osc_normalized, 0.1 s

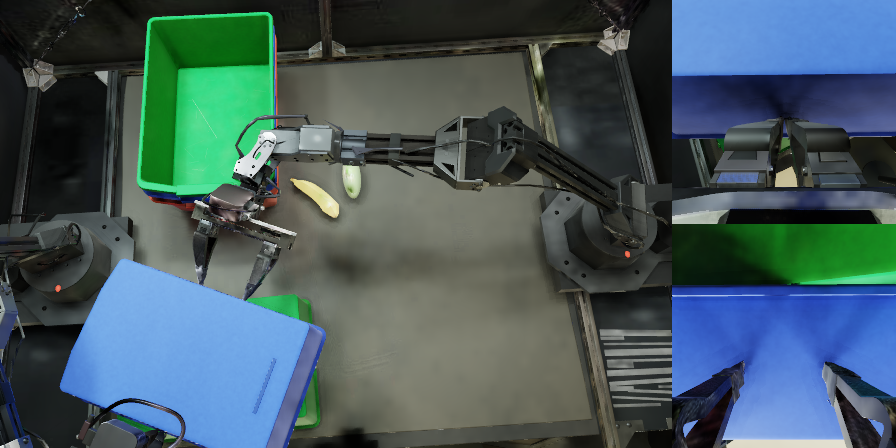R -90 172 210, -89 38 -25, -39 -92 1, 63. L -294 262 220, 59 -26 -77, -40 -92 0, 0. Camera -285 9 1061, 31 -1 -95, -6 -100 -1

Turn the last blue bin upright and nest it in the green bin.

[-0.007, -0.019, 0.010, -0.005, 0.000, -0.040, -0.94, 0.016, 0.012, 0.010, 0.002, -0.001, -0.047, 1.00]
